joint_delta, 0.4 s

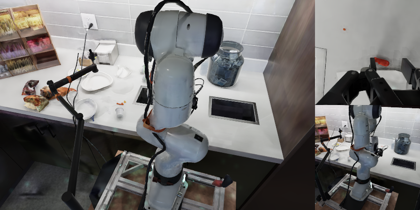R joints -13 -2 22 -167 -1 165 -95, 329 46 28, -2 -2 -100, -97 -23 2, 44. Camera -397 -75 877, 68 21 -71, 29 -96 0

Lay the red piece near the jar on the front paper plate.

R490540496505465544520500
